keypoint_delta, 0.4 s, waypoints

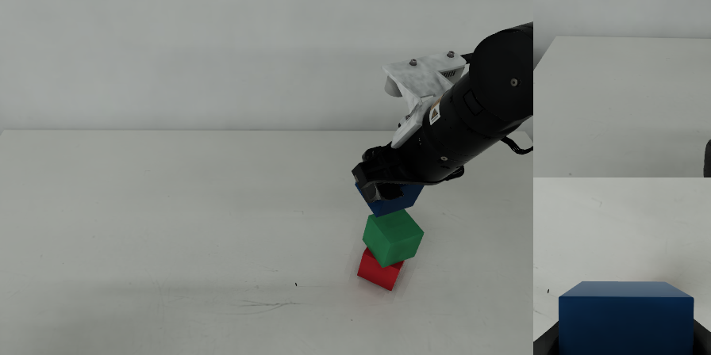R 145 349 358, -16 90 40, 93 0 38, 48. L -281 371 161, -9 26 96, 100 1 9, 89. Camera 525, 1 69 72, 100 -2 0

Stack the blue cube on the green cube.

R530519462550511491469511458 L500500500
